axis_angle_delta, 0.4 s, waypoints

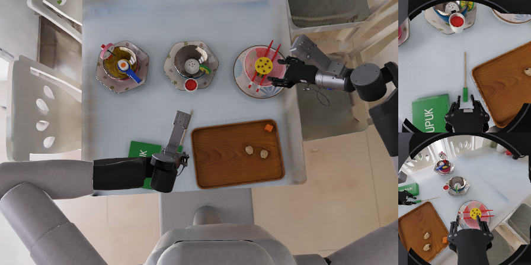R 499 -222 202, 41 58 -71, 82 -57 0, 54. L 287 94 32, 25 -9 -96, -35 -94 0, 33. Camera 201 25 1012, 15 -1 -99, -6 -100 0

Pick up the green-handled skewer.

right position: 0.0 0.0 0.0; gripper: 5.4
left position: 0.1 -0.1 -1.7; rotation: 0.31 0.73 0.61 0.4; gripper: 3.1
